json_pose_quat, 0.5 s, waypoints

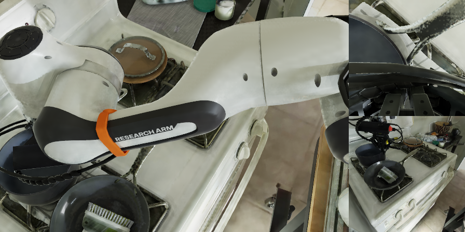R 710 221 115, 3 2 -100, -88 -48 -3, 5. Camera 380 452 785, 20 -51 -84, -93 -36 0
{"arm": {"position": [0.710, 0.221, 0.115], "rotation": [0.015, -0.860, 0.509, -0.006], "gripper": 0.005}}

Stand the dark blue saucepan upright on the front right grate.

{"arm": {"position": [0.720, 0.220, 0.153], "rotation": [0.015, -0.860, 0.510, -0.006], "gripper": 0.000}}
